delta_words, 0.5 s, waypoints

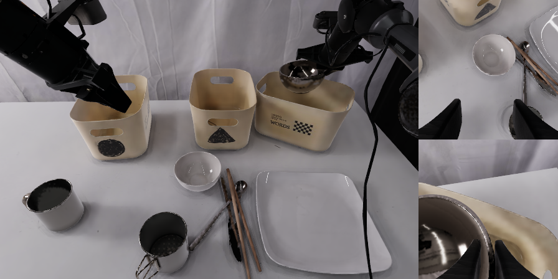R 299 268 603, 14 77 62, 98 -1 -21, 12. L -152 184 321, 42 83 35, 77 -13 -62, 45. Camera 469, -1 64 77, 100 2 0

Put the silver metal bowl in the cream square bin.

R left 6 down 74 away 4 tipnear 2 cw 2 tipright 3 close 12 L right 0 tipaway 0 open 1
